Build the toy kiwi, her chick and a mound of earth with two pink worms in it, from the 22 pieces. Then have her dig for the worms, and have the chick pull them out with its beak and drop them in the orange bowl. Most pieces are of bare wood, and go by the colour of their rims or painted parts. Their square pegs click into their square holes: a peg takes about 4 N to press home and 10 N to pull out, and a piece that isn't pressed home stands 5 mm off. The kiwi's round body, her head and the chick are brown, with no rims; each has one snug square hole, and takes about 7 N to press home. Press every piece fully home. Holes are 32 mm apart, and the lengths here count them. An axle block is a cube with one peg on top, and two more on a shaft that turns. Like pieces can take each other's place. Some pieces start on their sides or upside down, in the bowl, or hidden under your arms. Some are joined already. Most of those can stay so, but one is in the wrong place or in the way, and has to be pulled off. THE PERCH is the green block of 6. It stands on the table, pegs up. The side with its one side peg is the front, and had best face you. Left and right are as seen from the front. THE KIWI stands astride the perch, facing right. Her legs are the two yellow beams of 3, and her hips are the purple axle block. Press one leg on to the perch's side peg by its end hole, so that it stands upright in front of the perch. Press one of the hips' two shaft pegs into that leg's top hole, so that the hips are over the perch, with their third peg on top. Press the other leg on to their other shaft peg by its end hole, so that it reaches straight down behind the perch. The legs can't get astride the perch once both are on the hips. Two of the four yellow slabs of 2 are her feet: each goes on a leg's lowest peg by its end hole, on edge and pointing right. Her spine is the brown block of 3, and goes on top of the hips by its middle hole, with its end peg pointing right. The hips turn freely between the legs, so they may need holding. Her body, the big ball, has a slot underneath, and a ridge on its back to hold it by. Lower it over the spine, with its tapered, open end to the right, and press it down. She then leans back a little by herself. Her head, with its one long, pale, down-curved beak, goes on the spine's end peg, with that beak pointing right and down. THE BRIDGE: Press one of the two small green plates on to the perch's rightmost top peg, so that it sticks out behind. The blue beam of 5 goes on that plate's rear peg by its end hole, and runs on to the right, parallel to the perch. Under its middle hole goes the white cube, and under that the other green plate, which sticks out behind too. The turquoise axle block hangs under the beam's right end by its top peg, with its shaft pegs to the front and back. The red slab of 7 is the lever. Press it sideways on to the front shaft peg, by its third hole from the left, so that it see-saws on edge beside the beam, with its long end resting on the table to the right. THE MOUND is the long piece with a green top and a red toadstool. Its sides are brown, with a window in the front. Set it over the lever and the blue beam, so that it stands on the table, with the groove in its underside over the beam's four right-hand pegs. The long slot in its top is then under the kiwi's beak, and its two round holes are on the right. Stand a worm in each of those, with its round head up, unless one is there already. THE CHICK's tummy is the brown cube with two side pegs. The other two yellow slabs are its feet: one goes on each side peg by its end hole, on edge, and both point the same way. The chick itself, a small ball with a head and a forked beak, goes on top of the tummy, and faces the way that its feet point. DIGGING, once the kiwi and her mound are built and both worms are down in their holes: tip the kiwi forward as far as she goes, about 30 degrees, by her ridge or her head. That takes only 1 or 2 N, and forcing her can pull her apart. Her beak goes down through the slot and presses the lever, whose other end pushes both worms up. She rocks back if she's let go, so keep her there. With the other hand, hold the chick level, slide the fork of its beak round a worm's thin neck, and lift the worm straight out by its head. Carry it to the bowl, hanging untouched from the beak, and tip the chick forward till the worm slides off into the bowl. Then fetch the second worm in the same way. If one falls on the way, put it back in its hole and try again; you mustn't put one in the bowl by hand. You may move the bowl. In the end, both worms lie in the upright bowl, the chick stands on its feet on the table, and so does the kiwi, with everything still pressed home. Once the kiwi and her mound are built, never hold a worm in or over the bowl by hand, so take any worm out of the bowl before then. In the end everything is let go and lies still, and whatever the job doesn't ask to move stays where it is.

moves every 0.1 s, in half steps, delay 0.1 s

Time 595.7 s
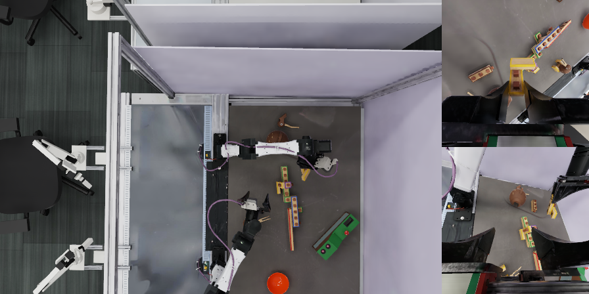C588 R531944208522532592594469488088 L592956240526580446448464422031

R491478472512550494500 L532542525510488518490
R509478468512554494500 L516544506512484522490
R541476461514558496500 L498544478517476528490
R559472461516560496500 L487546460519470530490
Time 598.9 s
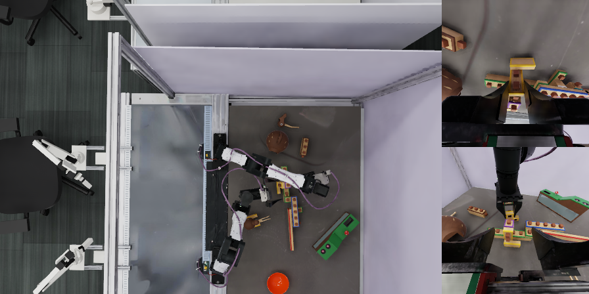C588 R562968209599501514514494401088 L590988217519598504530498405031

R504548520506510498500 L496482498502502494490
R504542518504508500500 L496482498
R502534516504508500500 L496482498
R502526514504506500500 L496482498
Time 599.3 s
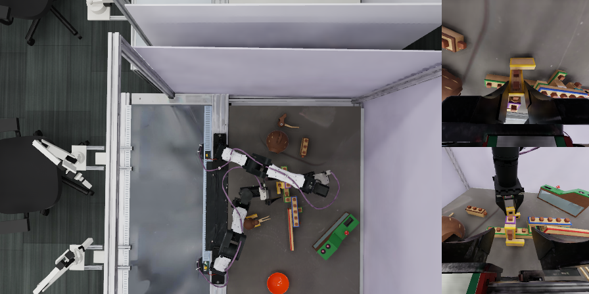C588 R562974210599500511511498401088 L590988217519598504530498405031

R502526514 L496482498
R502530514 L496482498
R502532512 L496482498
R502528512498504500500 L496486500
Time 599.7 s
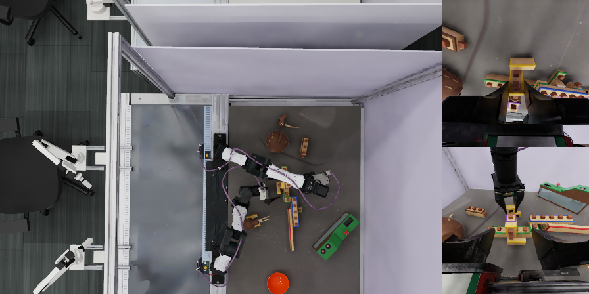C588 R562976211600499509509500400088 L590987217520598504530498405031

R502524512 L498492500
R502522512
R502520512 L498506502
R502518510 L498506502
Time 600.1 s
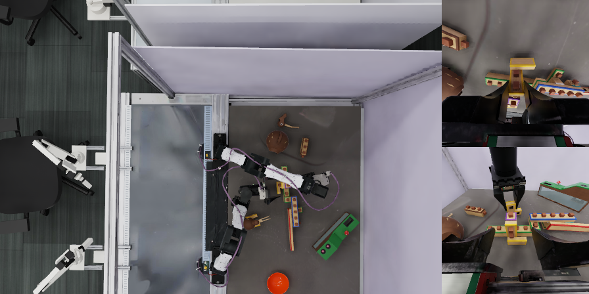C588 R562978211600499508508501400088 L590985216522597504529497404031

R502516510 L498506502
R502516510 L498504502
R500518512 L498504502
R502518510
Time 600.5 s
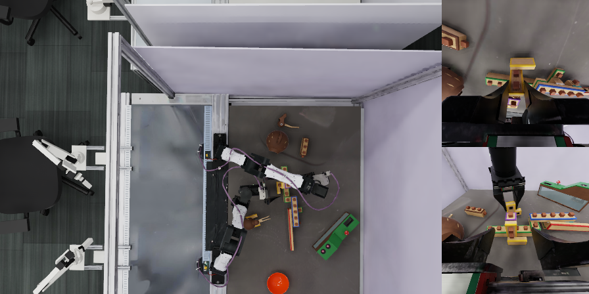C588 R562978211600499508508502400088 L589985216522598504529498404031

R502518510
R502518510
R502518510
R502518510
R500518510494500502500
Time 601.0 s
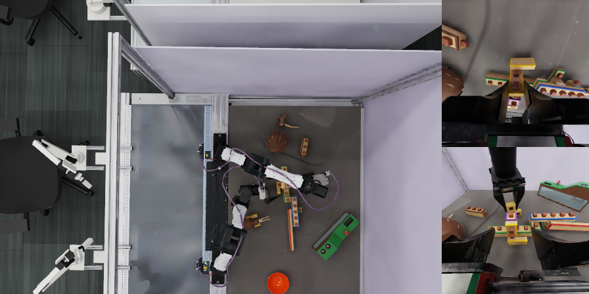C588 R562978211600499508508502400088 L589986217521598504529498404031

R500514506
R500508502
R500504500
R500504500
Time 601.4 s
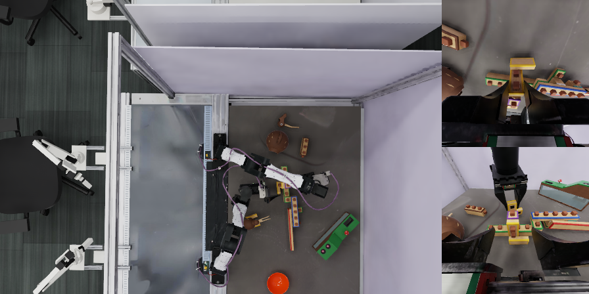C588 R562980212600499508508501400088 L589986217521598504529498404031

R500504500
R500504500
R500504500
hold
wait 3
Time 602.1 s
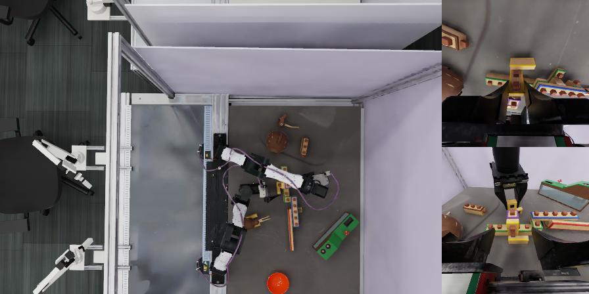C588 R562980212600500508508499400088 L589986217522598504529498404031

hold
hold
hold
R504502502502500500461
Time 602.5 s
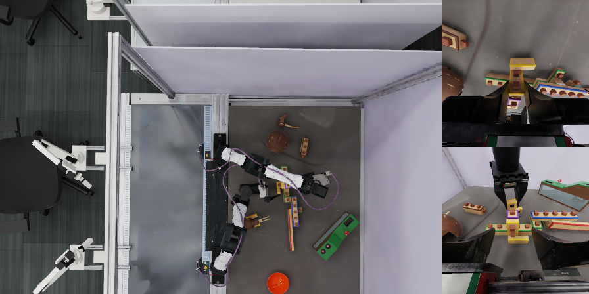C588 R562980212600500508508499400088 L589986217522598504529498404031

R508506502500500500461
R512510502500500500472
R516518502
R518522500
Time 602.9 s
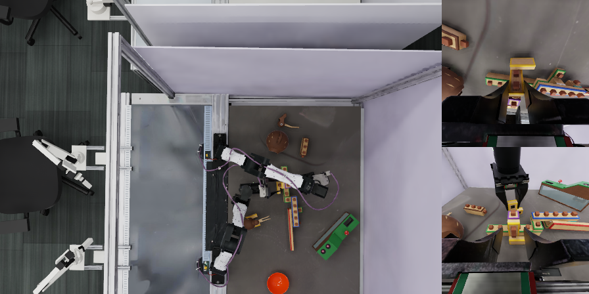C588 R563980213600500508508500400049 L589986217522598504529498404031

R522522500
R520518500
R522516500
R524516498
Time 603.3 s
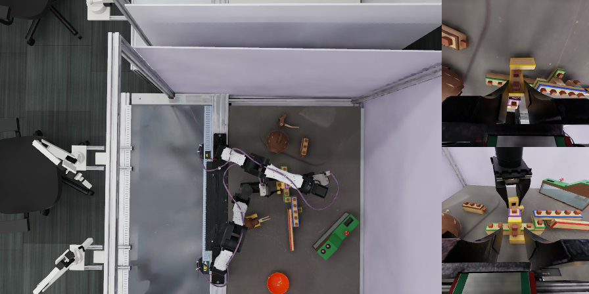C588 R563983214600500508508499400049 L589986217522598504529498404031

R526518498
R526518498
R526516500
R526514500
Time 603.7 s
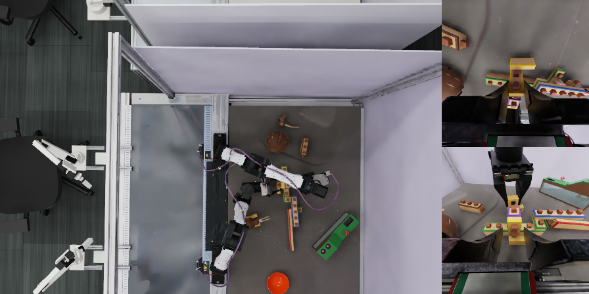C588 R565985213600501507507497400049 L589986217522598504529498404031

R526512502
R524510500
R520506500
R516502498506500498500
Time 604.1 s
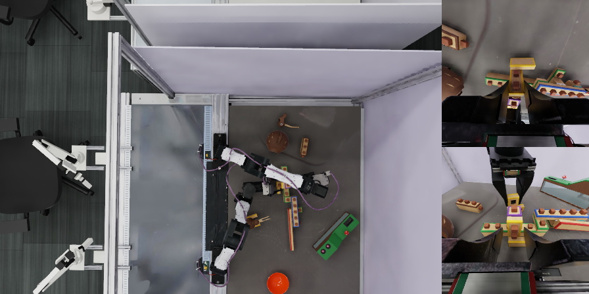C588 R567987214600501507507496400049 L589986217522598504529498404031

R514500500506500498500
R512500500506500498500
R512500498506498498500
R512500496
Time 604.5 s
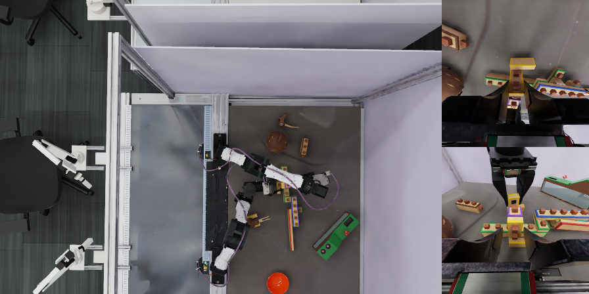C588 R567987214600501507507497400049 L589986217522598504529498404031

R512500496
R512500496
R512502496
R510502496
R506504496
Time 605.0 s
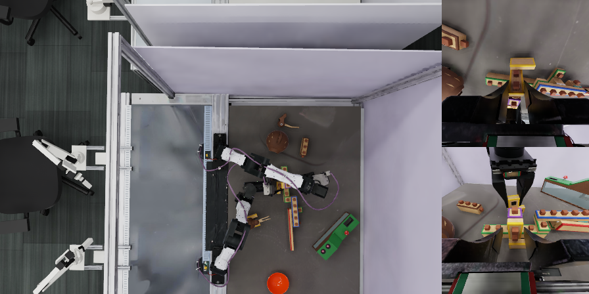C588 R568986214600500508508498400049 L589986217522598504529498404031

R502506498
R500508498
R502508498
R500508498
R500508496
R500508498
R502508496
R500508496
R500508496
R500508496
R502508496
R502508496
R500508496
R500508496
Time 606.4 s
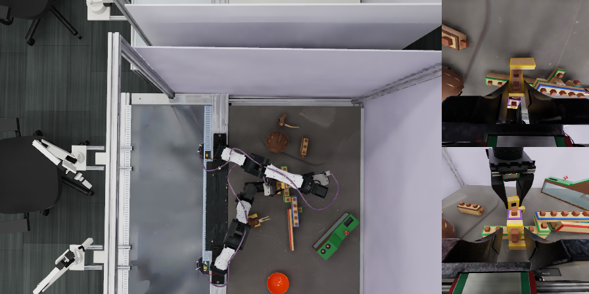C588 R569986214600499508508500400050 L589986217522598504529498404031

R500508496
R500508496
R500508496
R500508496
R500510496
R500508496
R500508496
R500506496
R500506496
R500506496
R500506496
R500506496
R500506496
R500504498
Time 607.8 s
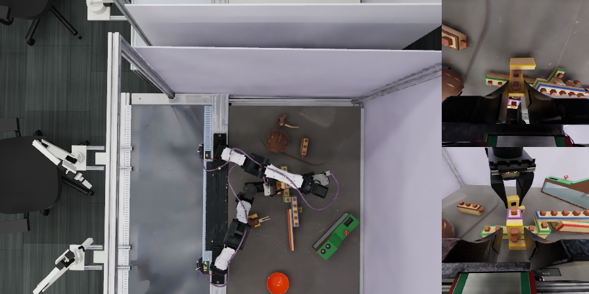C588 R569987214600500508508499400050 L589986217522598504529498404031

hold
hold
R500500500500500500460
R500500500500500500460
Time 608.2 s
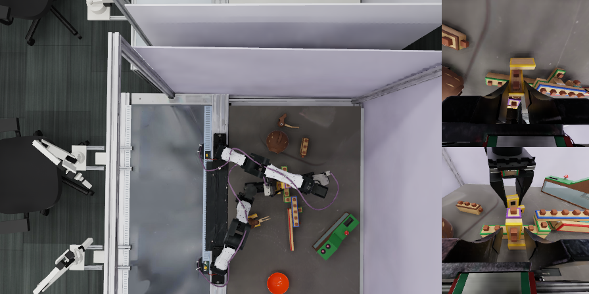C588 R569987213600500508508499400045 L589986217522598504529498404031

R500500500500502500461
R498500500500500500470
R500500500500500500470
R500500500500500500470
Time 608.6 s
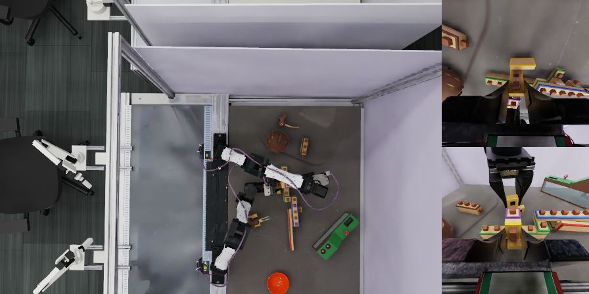C588 R569987213600500508508500400031 L589986217522598504529498404031

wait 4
L496502502498500502490
L492506506498502506490
L492506506
L494502502
L488502500
L482502500
L480502500
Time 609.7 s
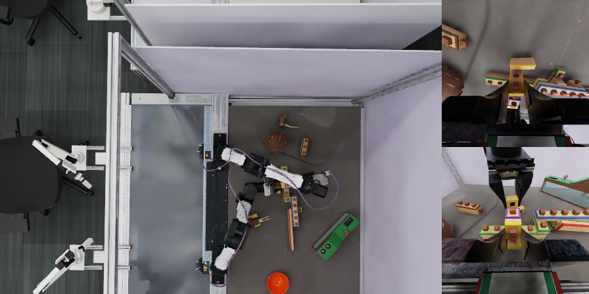C588 R569987213600500508508500400031 L588986217521598505529499404031

L482498496
L490496494
L492496494
L496498494
